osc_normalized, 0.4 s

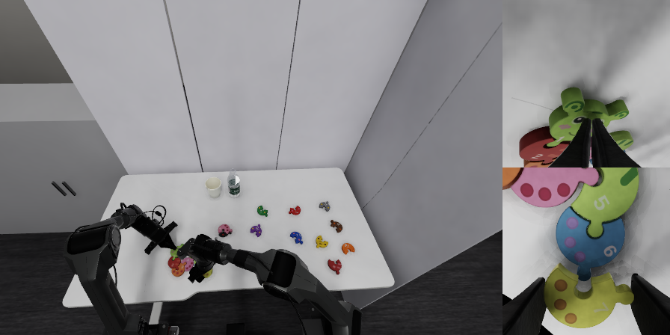R 210 128 32, 6 9 -99, 77 -63 -1, 61. L 303 269 27, -19 -51 -84, 67 -69 27, 0. Camera -81 -15 880, 69 -4 -72, -5 -100 1

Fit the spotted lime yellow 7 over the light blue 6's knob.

[0.001, 0.001, -0.030, 0.000, 0.000, 0.000, -0.01, 0.000, 0.000, 0.000, 0.000, 0.000, 0.000, 1.00]
